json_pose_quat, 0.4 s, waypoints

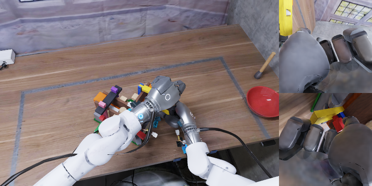R 484 -99 103, 65 59 -48, -68 73 -3, 22, tips -30 -141 246, -29 -173 248, -8 -135 151, 11 -139 143, 32 -146 135. L 485 -125 231, 77 -32 -56, 13 -77 62, 25, tips -21 150 239, -20 182 240, 0 141 147, 18 144 139, 35 150 128. Camera 48 86 883, 55 -12 -83, -21 -98 0
{"right": {"position": [0.484, -0.099, 0.103], "rotation": [0.479, -0.321, 0.798, 0.176], "gripper": 0.022, "thumb": [-0.030, -0.141, 0.246], "index": [-0.029, -0.173, 0.248], "middle": [-0.008, -0.135, 0.151], "ring": [0.011, -0.139, 0.143], "little": [0.032, -0.146, 0.135]}, "left": {"position": [0.485, -0.125, 0.231], "rotation": [0.275, 0.860, 0.197, 0.382], "gripper": 0.025, "thumb": [-0.021, 0.150, 0.239], "index": [-0.020, 0.182, 0.240], "middle": [0.000, 0.141, 0.147], "ring": [0.018, 0.144, 0.139], "little": [0.035, 0.150, 0.128]}}

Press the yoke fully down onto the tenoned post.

{"right": {"position": [0.459, -0.117, 0.140], "rotation": [0.479, -0.321, 0.798, 0.177], "gripper": 0.037, "thumb": [-0.033, -0.136, 0.248], "index": [-0.031, -0.179, 0.250]}, "left": {"position": [0.484, -0.125, 0.232], "rotation": [0.276, 0.860, 0.197, 0.382], "gripper": 0.024, "index": [-0.020, 0.183, 0.240], "ring": [0.018, 0.145, 0.138]}}
